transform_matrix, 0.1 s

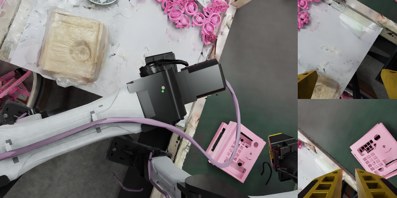R 174 -442 216, 38 -6 -92, -75 -61 -26, 19. L 208 -102 220, 21 -29 -93, -85 -53 -3, 94. Camera 121 59 764, 8 -23 -97, 33 -91 25
right matrix: 0.545 -0.750 0.375 0.174 -0.793 -0.606 -0.061 -0.442 0.273 -0.265 -0.925 0.216; gripper: 0.019
left matrix: 0.486 -0.848 0.211 0.208 -0.797 -0.529 -0.292 -0.102 0.359 -0.026 -0.933 0.220; gripper: 0.094

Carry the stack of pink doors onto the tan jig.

right matrix: 0.330 -0.866 0.375 0.153 -0.921 -0.383 -0.072 -0.504 0.206 -0.322 -0.924 0.195; gripper: 0.003
left matrix: 0.232 -0.965 0.124 0.197 -0.897 -0.262 -0.357 -0.187 0.377 -0.028 -0.926 0.201
